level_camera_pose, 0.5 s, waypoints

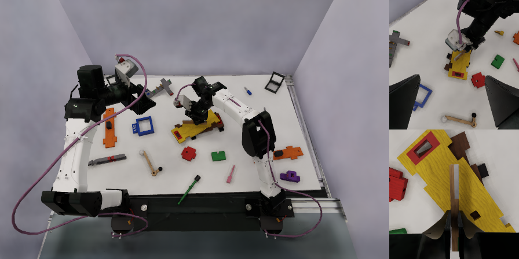R -1 870 564, -50 87 2, 6 1 100, 10. L -182 601 502, 70 37 61, 68 -10 -73, 94. Camera 961, -1 86 51, 100 1 0
R500717391450587502506501600010 L454650376570537561568490427094

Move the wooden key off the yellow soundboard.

R524714377472593524568502573000
